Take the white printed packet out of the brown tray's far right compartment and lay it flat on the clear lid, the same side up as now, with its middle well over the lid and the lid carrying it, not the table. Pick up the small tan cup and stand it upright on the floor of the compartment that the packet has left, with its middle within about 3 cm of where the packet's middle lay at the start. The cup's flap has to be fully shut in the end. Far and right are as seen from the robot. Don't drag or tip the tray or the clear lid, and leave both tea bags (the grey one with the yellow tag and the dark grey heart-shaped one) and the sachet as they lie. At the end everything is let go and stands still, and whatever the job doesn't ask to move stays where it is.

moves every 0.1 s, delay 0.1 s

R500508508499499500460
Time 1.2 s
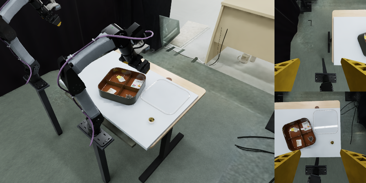C543 R501645452532588534574499433094 L366643571531588536575501434093

R500516515497497500460
R499535532495494501476
R501547546493493501500
R504559557492493501500
R508563563492494499500
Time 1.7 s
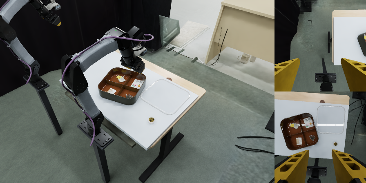C543 R498657462524592530581498441052 L366643571531588536575501434093

R509564566492494498500
R509563568493493497500
R508563567493493497500
R507562565493493497500
R507552558495494497500
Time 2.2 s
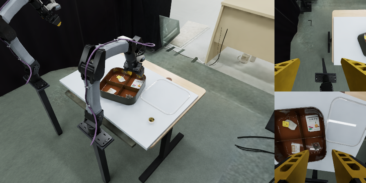C543 R497687486517597517589493455052 L366643571531588536575501434093

R508539554497495497500
R508522541500497496500
R507512531500498496500
R505504517
R504500511
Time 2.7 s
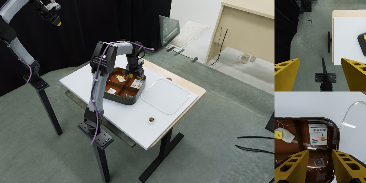C543 R499703502516598512592490463052 L366643571531588536575501434093

R503499506
R502499506
R502499506
R501499504
hold
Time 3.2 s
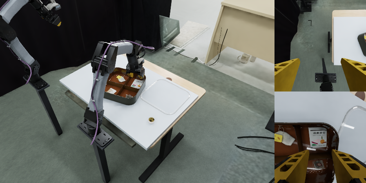C543 R500703504518598513592488463052 L366643571531588536575501434093

hold
hold
hold
hold
hold
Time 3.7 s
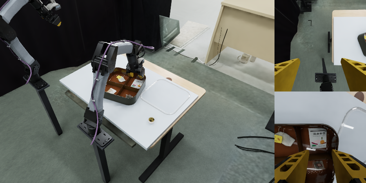C543 R500703504518597513592488463052 L366643571531588536575501434093

R501510504
R502519508500499501500
R503529508
R502533507
R502529505
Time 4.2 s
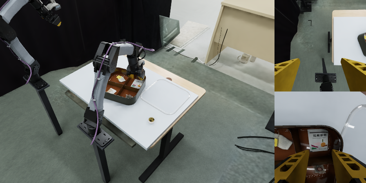C543 R500708505517598511592488463052 L366643571531588536575501434093

R500529500
R500526499
R500523499
R501520499
R500519498
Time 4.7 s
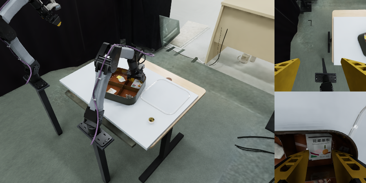C543 R501716506518598513592488463052 L366643571531588536575501434093

R500516497
R500513496
R500510496
R500509495
R499508495
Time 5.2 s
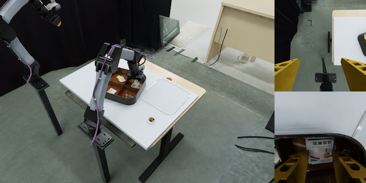C543 R501718507518597513592488463052 L366643571531588536575501434093

R499509495
R499507496
R500503498
R500503499
R499503499
R499503499
R499503499
R499503499
R499503499
R499503499
R499503499
R499502499
R499503499501499504500
R499504499502499507500
R498505499503499510500
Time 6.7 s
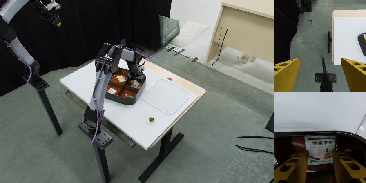C543 R500720506518598513592488463052 L366643571531588536575501434093

R498505499504499512500
R498505499503500509500
R499504499501500506500
R499503498500500504500
R500503498500500503500
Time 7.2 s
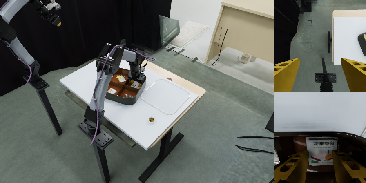C543 R500720507510598517593497463052 L366643571531588536575501434093

R500503498500500503500
R500503498
R500503498
R501502498
R501502497
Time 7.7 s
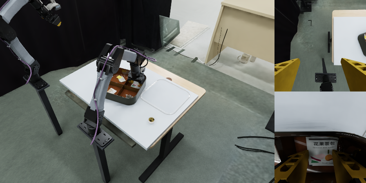C543 R500721507508598518593500463052 L366643571531588536575501434093

R501502498
R501502498
R501502498
R501502498
R500499499
R500496500
R500490500
R501484501
R505481501497500493500
R508478502495501486500
R508480502496501487500
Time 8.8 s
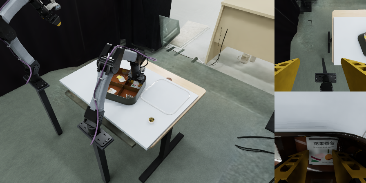C543 R500720506507598516593499463052 L366643571531588536575501434093

R508482503498501489500
R505484504499501492500
R505487504500501493500
R505491505500501493500
R505496505500501493500
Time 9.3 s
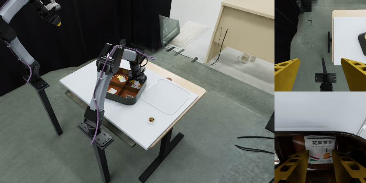C543 R501720506512598513593494463052 L366643571531588536575501434093

R504499504500501494500
R504501504500501494500
R503501504500501494500
R503501504500501494500
R504500504500501494500
R504500504500501494500
R503501504500501494500
R503501504500501494500
R503500504500501494500
R504501504500501494500
R503501504500501494500
R503500504500501494500
R503501504500501494500
R503501504500501494500
R503501504500501494500
R503502504502501497500
R503503504503501500500
R501504505504501504500
R499505506505500506500
R499504505504500505500
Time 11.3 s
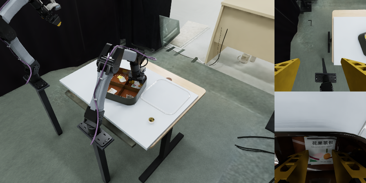C543 R501720506510598514593496463051 L366643571531588536575501434093

R500503505503500502500
R501503504
R502503504
R502503504
R502503504
R502503504
R502503504
R502503504
R502503504
R502503504
R502503504
R502503504
R502502504501500499495
R502501504501500499495
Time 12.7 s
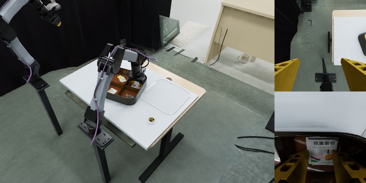C543 R501721506507598516593500462051 L366643571531588536575501434093

R501501503501500500493
R500501503501500500493
R499501503501500500493
R498501503500500500493
R498501503500500500495
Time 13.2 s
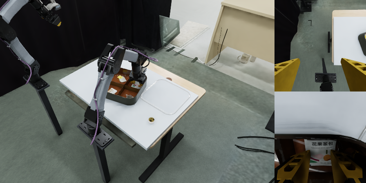C543 R501721506507598517592500462043 L366643571531588536575501434093

R499501503500500500495
R498501503500500500506
R498501503
R498501503
R498501503
R498501503
R498501502
R498501502
R494493501
R490485500
R487473499
R486462497
R488445499
R488428499
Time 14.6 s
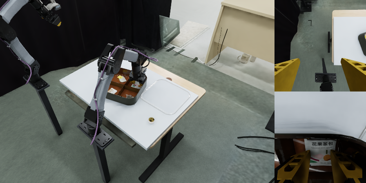C543 R501720506506599516593500462043 L366643571531588536575501434093

R493415500503500498500
R496409496504501498500
R504420484503501498500
R513434474
R531455458
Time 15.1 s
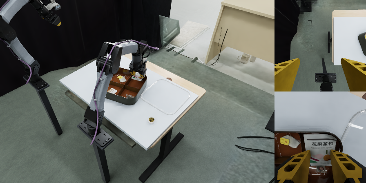C543 R503703507507598517593500462043 L366643571531588536575501434093

R547469448
R556476444502499499500
R556480444503496498500
R542489455503494498500
R530498467502493499500
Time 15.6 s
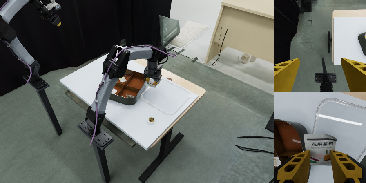C543 R526701487507599515590500456043 L366643571531588536575501434093

R514514483502493499500
R503529494502494500500
R497533500502495500500
R498528505503496499500
R502514507504497497500
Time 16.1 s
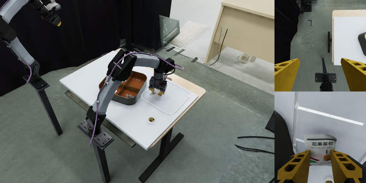C543 R531714478503599514592502460043 L366643571531588536575501434093

R503504508505498496500
R502499507504499496500
R500499505503499497500
R499497504503499498500
R497497502
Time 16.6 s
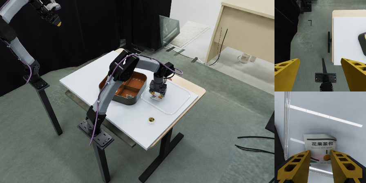C543 R533719479506599516592501461043 L366643571531588536575501434093

R496496501
R495496501
R495496501
R496496501
R496496501
R496496501
R495496501
R495496501
R496496501
R495496501
R495496501
R495496501501499500520
R496496501501499500520
R496496500501499500513
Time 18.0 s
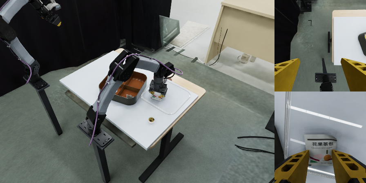C543 R533719480506598517592501461055 L366643571531588536575501434093

R496497499
R496496499
R496496499
R496487499
R496478499
R496466499
R497453500
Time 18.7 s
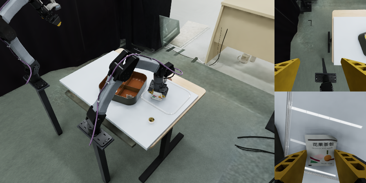C543 R533719480506598518592501462062 L366643571531588536575501434093

R496448495
R496447490
R490455470
R487460454503500497500
R481468432503500497500
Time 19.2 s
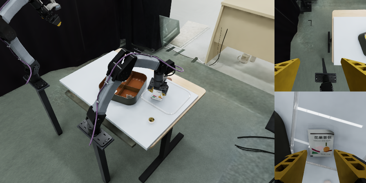C543 R531713475504599516592502462062 L366643571531588536575501434093

R482472424504500496500
R484475425506498494500
R487476428507497492500
R489478441506495492500
R491479451506494492500
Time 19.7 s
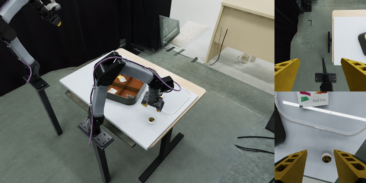C543 R521711441502599516590505457062 L366643571531588536575501434093

R495480469505494493500
R495482479504494494500
R498481493503495494500
R499481499503496495500
R500481503503497495500
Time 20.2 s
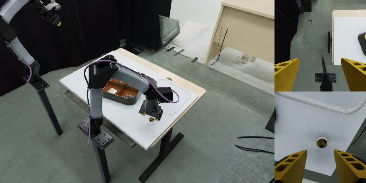C543 R518711429504598519592504460062 L366643571531588536575501434093

R501481503503498495500
R501481502503499495500
R501481502503500495500
R500483502502500496500
R499489501
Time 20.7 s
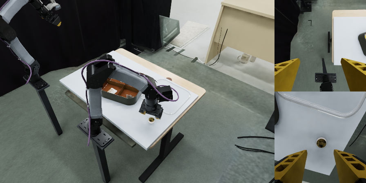C543 R519708429507598521593501462062 L366643571531588536575501434093

R497496500
R497500499
R497500499
R498500500
hold
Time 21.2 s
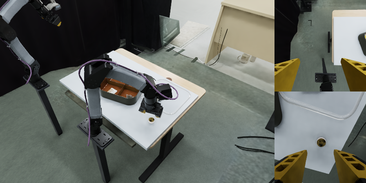C543 R519706429508597521593500462062 L366643571531588536575501434093

hold
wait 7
R504510500
R506520500
R506530500
R505540500
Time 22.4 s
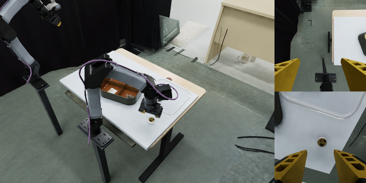C543 R519707429508597521593501462062 L366643571531588536575501434093

R502538499
R502532499
R503524500
R503522500
R501519499
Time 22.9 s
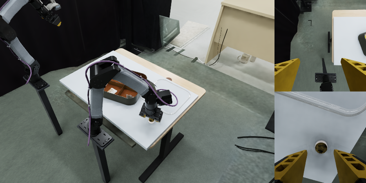C543 R519716429507597521593501462062 L366643571531588536575501434093

R499517499
R498514499
R497513498
R496513498
R496513498
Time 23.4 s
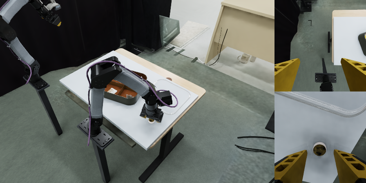C543 R520718430508597521593500462062 L366643571531588536575501434093

R496511498
R499507499
R501502499
hold
hold
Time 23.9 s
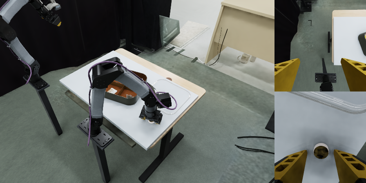C543 R519721429508597521593501462062 L366643571531588536575501434093

hold
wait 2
R499500500500500500495
R499500500500500500495
R499500500500500500493
R500499500500500500493
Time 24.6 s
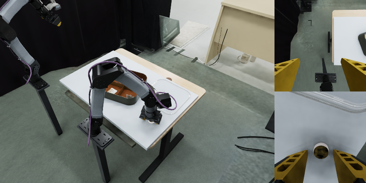C543 R519721429507597521592501462057 L366643571531588536575501434093

R501499500500500500493
R501499500500500500493
R501499500500500500493
R501499500500500500493
R501499500500500500493
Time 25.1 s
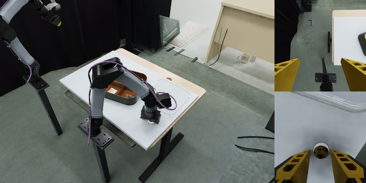C543 R519721429507597521592501462044 L366643571531588536575501434093

R502499501500500499493
R502499501500500499493
R502499501500500499493
R501499500500500500493
R501499500500500500495
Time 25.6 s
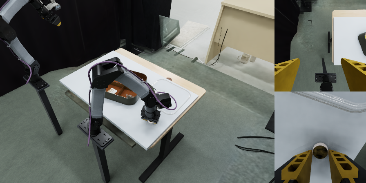C543 R519721429507597521592501462036 L366643571531588536575501434093

R501499500500500500495
R501490502500500499506
R500481504
R494471516
R487462529
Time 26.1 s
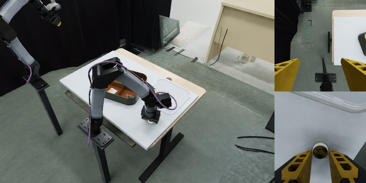C543 R519720429507597521592501462035 L366643571531588536575501434093

R477453545
R470449554
R465449557499504502500
R463451555499507503500
R461458556498511503500
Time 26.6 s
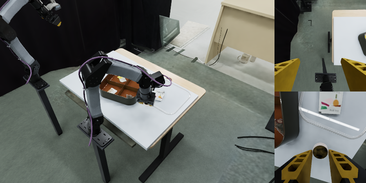C543 R512704451509597524595499469035 L366643571531588536575501434093

R460463557497514503500
R458473563497523502500
R458481567498531501500
R459495569497537502500
R461502569496540502500
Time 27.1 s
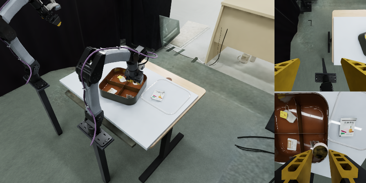C543 R495692481510596525591501459035 L366643571531588536575501434093

R465502569496541501500
R467500568497540499500
R472499557498537499500
R476499545497533498500
R484500525496527498500
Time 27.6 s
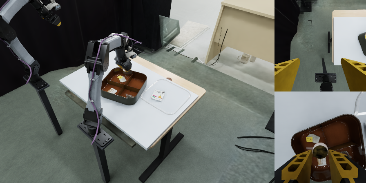C543 R480694514514597519571504430035 L366643571531588536575501434093

R490500514495521498500
R495501499495514498500
R499500494495510497500
R499501491495506497500
R499500493496504497500
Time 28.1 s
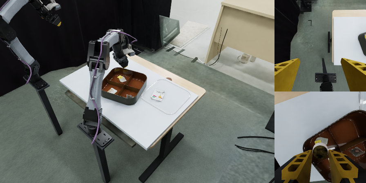C543 R476694521516597516557504418035 L366643571531588536575501434093

R499500495497503497500
R499500496497503497500
R499500497497502497500
R500500498498501498500
R500501498
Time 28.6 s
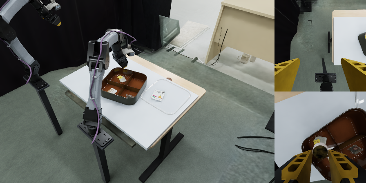C543 R476693520519597513555501416035 L366643571531588536575501434093

R501501499
hold
hold
hold
hold
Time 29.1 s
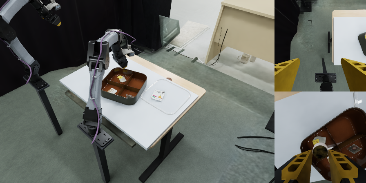C543 R476694519520597511554499416035 L366643571531588536575501434093

hold
R509499496501494500500
R518500491500487500500
R537500481500473500500
R555497473502462501500
R559492475506456501500
R553488483510451501500
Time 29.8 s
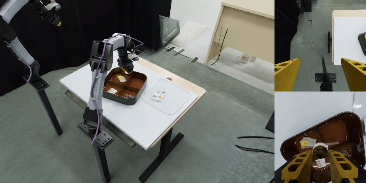C543 R487700510515599506570494429035 L366643571531588536575501434093

R532499495511460500500
R517514501510471500500
R504526506509481499500
R502530510509488499500
R503529512510492499500
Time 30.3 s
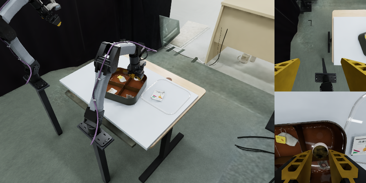C543 R499707503509599511590497456035 L366643571531588536575501434093

R504530513510495499500
R504528511508496500500
R503525509507497500500
R503520508506497501500
R502516507506497501500
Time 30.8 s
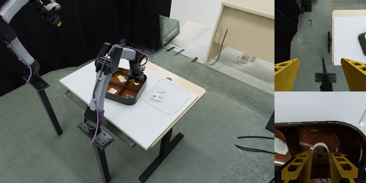C543 R499717505510598515591497458035 L366643571531588536575501434093

R502512506506497501500
R500509504505497501500
R500507503504497502500
R500506503504498502500
R500505503504498502500
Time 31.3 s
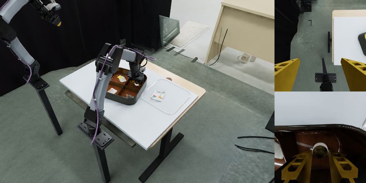C543 R500719506511598517591497459035 L366643571531588536575501434093

R500505503504498502500
R500505502503498502500
R501503501
R500503500
R500503499
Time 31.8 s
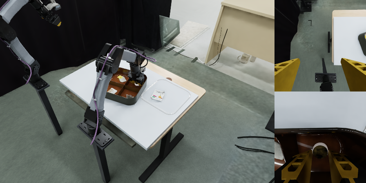C543 R500720507509598520592500460035 L366643571531588536575501434093

R499502498
R499502498
R499502498
R499502498
R499502498
R499502498
R499502498
R499502498499500500514
R499502498499500500512
